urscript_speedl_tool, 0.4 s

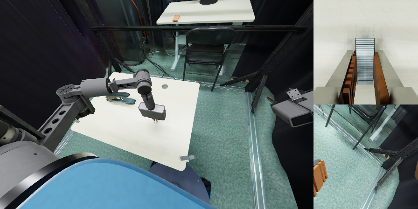R 472 434 283, 13 48 87, 85 -50 15, 68. L -95 603 284, 0 100 -1, 96 -1 -29, 10. Base. Head 27 60. Camera 624, -12 83 55, 99 15 0

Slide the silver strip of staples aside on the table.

speedl(in_tool([0.000, 0.000, 0.000, 0.00, 0.00, 0.00]), a=5) # right
rq_move(0) # right
speedl(in_tool([0.001, -0.003, 0.013, 0.00, 0.00, -0.01]), a=5) # left
rq_move(164) # left
set_base([0.000, 0.000, 0.000])
set_head([0.00, 0.00])
